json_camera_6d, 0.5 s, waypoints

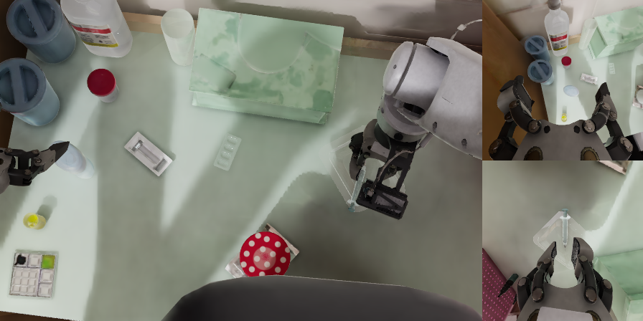R 208 20 983, -14 52 84, -93 -36 7, 29. L -301 -49 830, 29 -63 72, 93 37 -4, 121. Camera 1040, 0 -19 -98
{"right": {"position": [0.208, 0.020, 0.983], "rotation": [-0.336, 0.776, -0.533, -0.931, -0.359, 0.065], "gripper": 0.029}, "left": {"position": [-0.301, -0.049, 0.830], "rotation": [0.239, -0.677, -0.696, 0.927, 0.373, -0.045], "gripper": 0.121}}

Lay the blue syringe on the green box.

{"right": {"position": [0.204, 0.028, 1.025], "rotation": [-0.323, 0.783, -0.532, -0.938, -0.340, 0.070], "gripper": 0.028}, "left": {"position": [-0.301, -0.049, 0.830], "rotation": [0.239, -0.677, -0.696, 0.927, 0.373, -0.045], "gripper": 0.121}}
